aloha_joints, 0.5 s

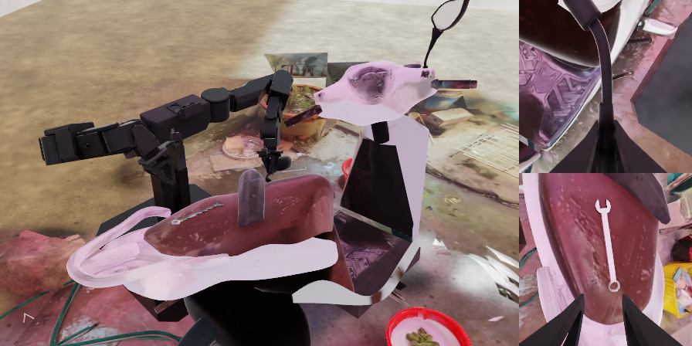R joints -139 58 115 -77 -102 67 74, 546 -337 980, 43 25 -87, 90 -12 42, 39. L joints 87 -84 -107 136 66 -2 -50, 385 255 649, 33 -32 -89, -85 -52 -13, 14. Torso joints 229. Base. Camera 1511 -926 1757, -59 58 -56, 70 71 0
[1.513, -1.465, -1.867, 2.379, 1.159, -0.043, -0.868, 0.14, -2.434, 1.011, 2.008, -1.336, -1.779, 1.174, 1.291, 0.39, 0.229, 0.000, 0.000, 0.000]

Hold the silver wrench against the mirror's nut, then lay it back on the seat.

[1.348, -1.380, -1.977, 2.134, 1.107, 0.175, -0.649, 0.00, -2.466, 1.040, 1.991, -1.386, -1.770, 1.157, 1.299, 0.40, 0.229, 0.000, 0.000, -0.002]
